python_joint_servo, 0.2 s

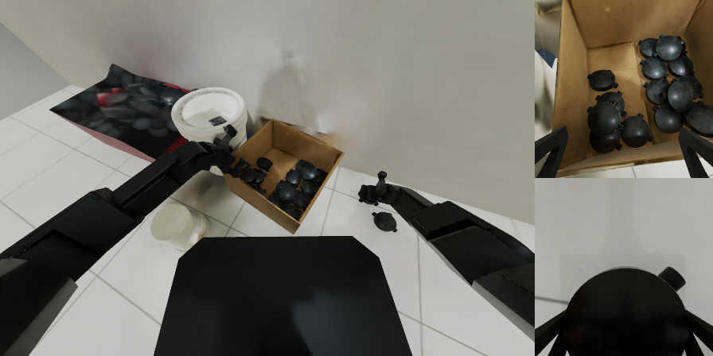R joints -23 33 29 -31 -50 2 33, 526 -485 45, 32 -8 -94, -26 -97 0, 89. L joints 27 -39 -45 99 47 -6 -46, 564 133 320, 49 -52 -70, -72 -70 2, 99. Torso joints 329. Base. Camera 220 25 755, 51 1 -86, -1 -100 -1
right.servo_j([-0.404, 0.569, 0.513, -0.548, -0.879, 0.039, 0.580])
right.gripper.move(0.089)
left.servo_j([0.469, -0.680, -0.777, 1.721, 0.822, -0.112, -0.806])
left.gripper.move(0.099)
torso.move(0.329)
base.move(0.000, 0.000, 0.000)

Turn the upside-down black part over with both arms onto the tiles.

right.servo_j([-0.438, 0.550, 0.523, -0.452, -0.872, 0.071, 0.545])
right.gripper.move(0.048)
left.servo_j([0.473, -0.684, -0.780, 1.721, 0.819, -0.112, -0.806])
left.gripper.move(0.100)
